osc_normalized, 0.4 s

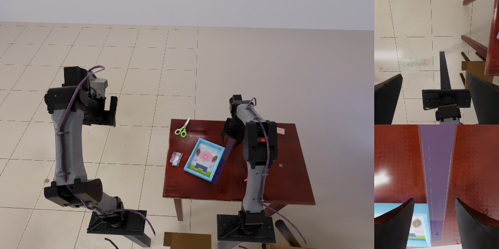R 380 -214 25, 3 0 -100, -38 -93 -1, 55. L 271 301 320, 48 1 -88, -2 -100 -2, 87. Camera -169 -35 974, 56 3 -83, 5 -100 -1

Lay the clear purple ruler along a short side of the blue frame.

[-0.001, -0.001, -0.010, 0.004, 0.001, 0.000, -0.27, 0.000, 0.000, 0.000, 0.000, 0.000, 0.000, -1.00]
